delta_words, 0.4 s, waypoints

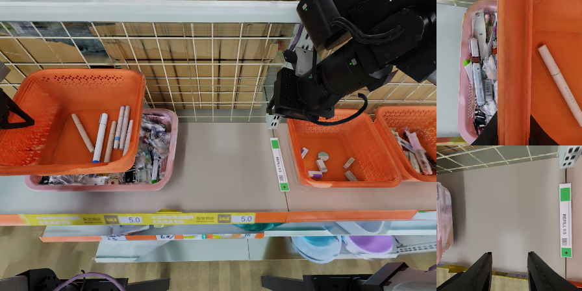R 125 301 273, -25 89 37, 96 28 -1, 28. L -398 328 259, 12 91 40, 98 -17 9, 13. Camera 553, 1 85 53, 100 -1 0

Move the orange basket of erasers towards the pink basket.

R right 54 down 10 away 3 tipaway 3 ccw 2 tipright 1 open 3 L left 3 down 4 near 10 tipnear 2 cw 3 tipright 4 close 13
